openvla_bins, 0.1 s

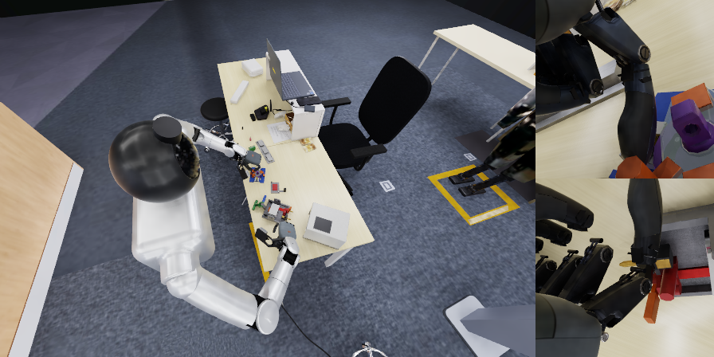R 30 285 1025, -34 51 79, 6 -83 56, 38, tips 22 90 51, 6 152 132, -22 87 78, -43 102 82, -63 120 75. L -92 -52 1302, 0 54 84, -100 -2 1, 10, tips 20 -60 64, 13 -124 130, -18 -101 59, -38 -117 63, -56 -130 67. Camera 1081, 0 -56 -83

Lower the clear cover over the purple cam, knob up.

128 128 128 128 128 128 99 128 128 128 128 128 128 128 128 128 128 128 128 128 128 128 128 128 128 128 128 128 0 128 128 128 128 128 128 128 128 128 128 128 128 128 128 128
